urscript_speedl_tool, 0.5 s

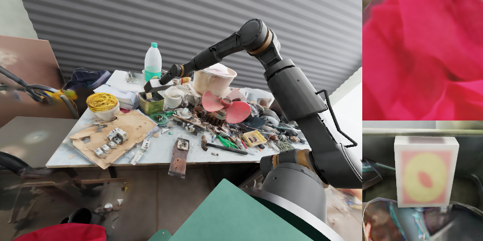R -108 386 716, -43 73 53, 77 -1 64, 72. L -532 855 -80, -39 81 43, 72 -3 69, 72. Base. Head -42 45. Camera 511, 13 63 77, 98 -21 0

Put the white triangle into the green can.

speedl(in_tool([-0.004, -0.001, -0.011, 0.00, 0.00, 0.00]), a=5) # right
rq_move(0) # right
speedl(in_tool([0.000, 0.000, 0.000, 0.00, 0.00, 0.00]), a=5) # left
rq_move(0) # left
set_base([0.000, 0.000, 0.000])
set_head([0.00, 0.00])
